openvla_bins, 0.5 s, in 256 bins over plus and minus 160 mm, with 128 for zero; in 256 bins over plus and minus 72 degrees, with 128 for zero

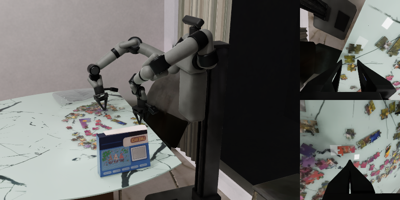R -270 49 2071, 26 96 12, 36 2 -93, 0. L -44 117 1982, 0 94 35, -69 25 -68, 41. Camera 814, 0 -94 -34

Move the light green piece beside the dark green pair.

128 128 128 128 128 128 0 126 134 130 128 128 128 120
